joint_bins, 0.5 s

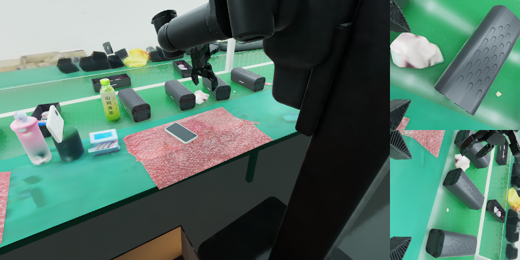R joints 62 -8 -46 -160 -30 41 30, 267 -318 205, 78 26 -57, 30 -95 -2, 108. L joints -74 15 -83 -79 56 65 -9, 528 -46 84, 24 -33 -91, -91 -40 -9, 98. Camera -377 595 552, 70 -45 -55, -54 -84 0

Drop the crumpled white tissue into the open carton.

128 128 128 128 128 128 128 255 117 115 106 160 108 102 88 231
